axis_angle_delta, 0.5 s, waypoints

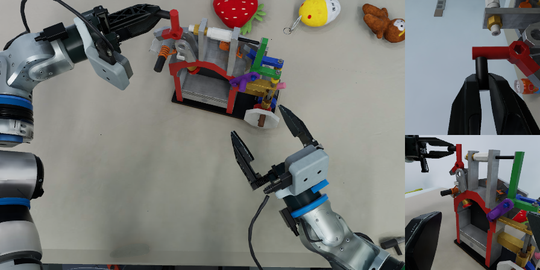R 277 -127 198, 87 47 11, 47 -88 4, 81. L 422 30 265, 45 -89 -1, -1 0 -100, 11. Camera 80 -42 663, 36 0 -93, 0 -100 0

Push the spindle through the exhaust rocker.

right position: 0.0 0.0 0.0; rotation: 0.49 0.73 0.47 0.1; gripper: 8.2
left position: -0.1 -0.5 -0.5; rotation: -0.23 -0.59 -0.77 0.3; gripper: 0.0
